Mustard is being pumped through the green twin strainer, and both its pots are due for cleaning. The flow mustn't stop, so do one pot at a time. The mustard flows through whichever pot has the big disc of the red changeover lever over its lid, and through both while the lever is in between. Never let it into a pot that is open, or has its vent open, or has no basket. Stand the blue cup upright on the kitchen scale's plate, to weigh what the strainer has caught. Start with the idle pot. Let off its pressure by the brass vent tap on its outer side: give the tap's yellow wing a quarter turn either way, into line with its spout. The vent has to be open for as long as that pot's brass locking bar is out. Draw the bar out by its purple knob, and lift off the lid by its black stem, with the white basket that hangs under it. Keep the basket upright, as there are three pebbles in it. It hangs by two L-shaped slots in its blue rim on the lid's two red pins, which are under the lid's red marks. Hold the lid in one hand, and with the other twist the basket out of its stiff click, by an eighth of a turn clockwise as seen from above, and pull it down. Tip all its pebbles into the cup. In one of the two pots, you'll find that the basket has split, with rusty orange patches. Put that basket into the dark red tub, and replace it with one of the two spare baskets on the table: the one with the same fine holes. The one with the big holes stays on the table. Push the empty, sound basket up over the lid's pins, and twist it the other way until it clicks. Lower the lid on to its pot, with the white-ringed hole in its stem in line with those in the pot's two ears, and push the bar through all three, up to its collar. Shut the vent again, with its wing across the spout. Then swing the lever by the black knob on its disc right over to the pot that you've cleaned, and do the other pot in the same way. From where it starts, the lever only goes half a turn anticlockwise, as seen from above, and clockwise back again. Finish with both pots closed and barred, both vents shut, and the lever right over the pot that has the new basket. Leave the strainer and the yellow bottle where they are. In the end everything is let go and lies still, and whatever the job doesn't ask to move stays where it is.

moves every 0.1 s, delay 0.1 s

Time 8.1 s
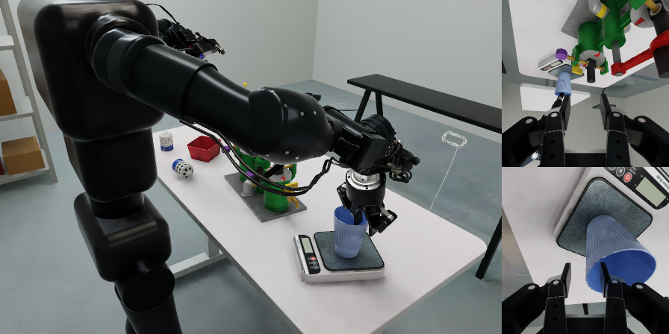C529 R569636426521593529440489579038e514552369 L492601506561571465449501414039e404541565

hold
R500497500
R500494500
R500480502
R499468505
R494460520500502500500e506477503
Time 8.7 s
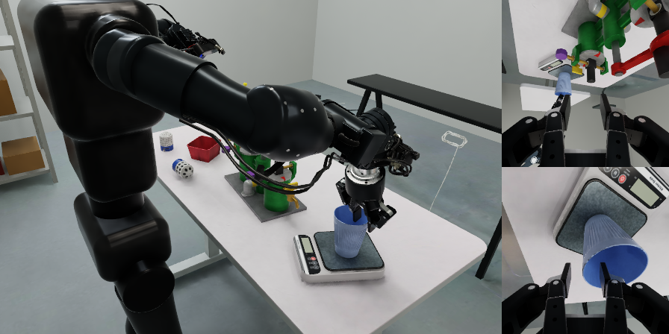C529 R567629427520594529440488579038e515549370 L492601506561571465449501414039e404541565

R488458531498503501500e510476512
R484457543497502501500
R481458550498502501500
R474471551497502502500
R475478547496503500500e507437550
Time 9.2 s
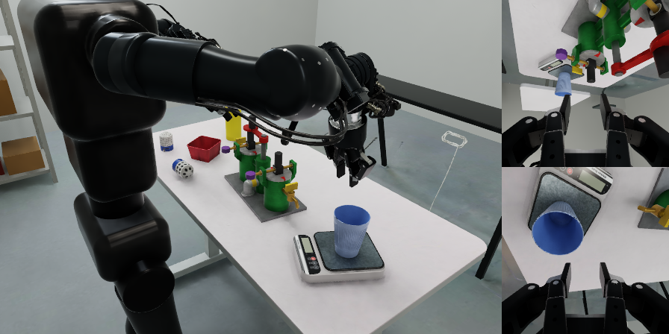C529 R558613445516596525447487584038e519538378 L492601506561571465449501414039e404541565

R469498541496504499500e503453552
R464514539496503499500
R457530533496502502500
R456534533496502502500
R465536525497502502500
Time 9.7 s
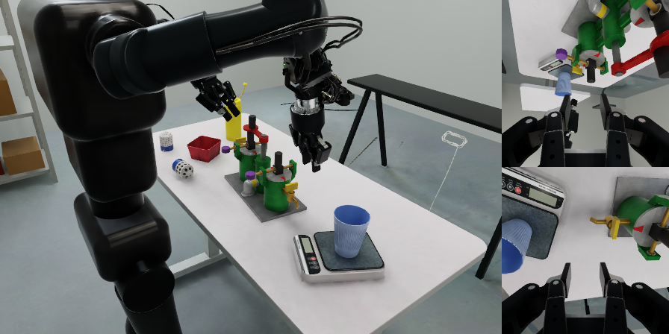C529 R537621466515597517455491589038e521524403 L492601506561571465449501414039e404541565

R475534519
R489533509499501501500e496510529
R496531504e495506525
R505519500
R502512501
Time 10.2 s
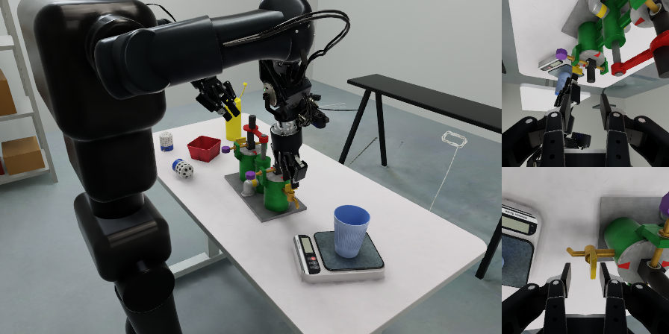C529 R531635471513598515455492589038e519528417 L492601506561571465449501414039e404541565

R502506500
R501502500e497497507
R502500501e497495506
R503499501
R502499501
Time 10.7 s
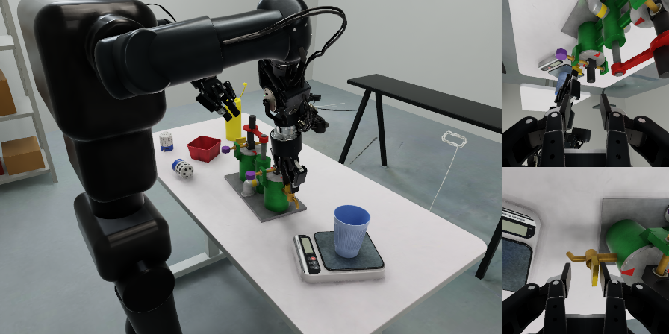C529 R531637471514598515455492589038e519529420 L492601506561571465449501414039e404541565

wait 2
R502502505
R503505510
R501507512
R500507511e491500521
R500505507e492497517
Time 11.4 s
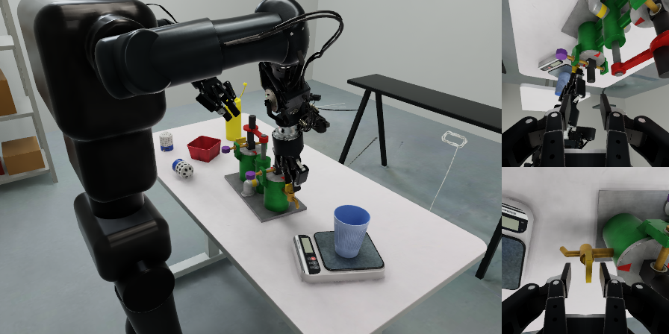C529 R532639475513598516456491590038e518530423 L492601506561571465449501414039e404541565

R502501502
hold
hold
hold
R499500500500500500471
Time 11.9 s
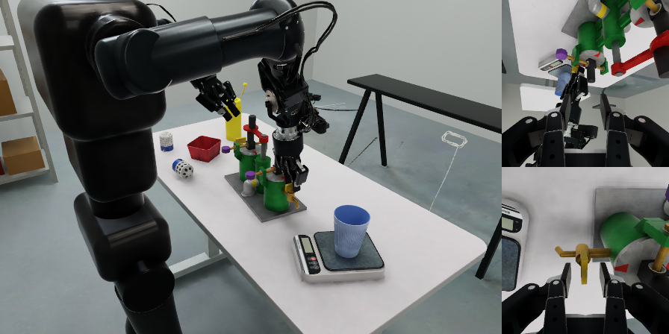C529 R533639476514598515456492589038e516529426 L492601506561571465449501414039e404541565

R498500500500500500471
R498500500499497500481
R498500500499494499500e495494508
R499500501497479497500e494493510
R499499501495465495500
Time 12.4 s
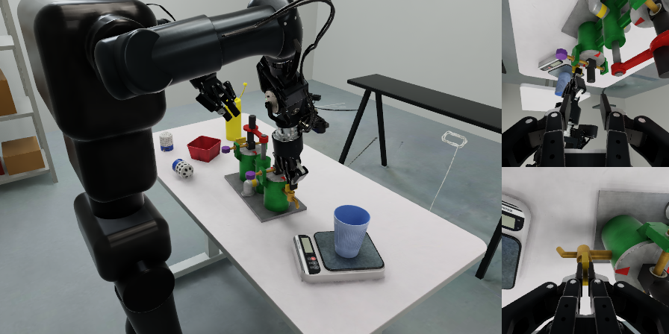C529 R532640475514598515443496582009e515528428 L492601506561571465449501414039e404541565

R499499501494458494500
R500499501493455493500
R500499501493454493500
R500499501493453493500e499499502
R500499501493454493500e499500501
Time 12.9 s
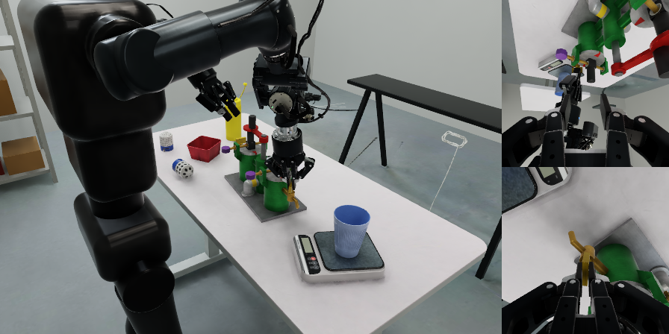C529 R532639476514598514403511521009e512526432 L492601506561571465449501414039e404541565

R500500501494455493500
R501500501495466495500
R501499501497476496500
R501499501499488497500e501500498
R501499501500497499500e503502496
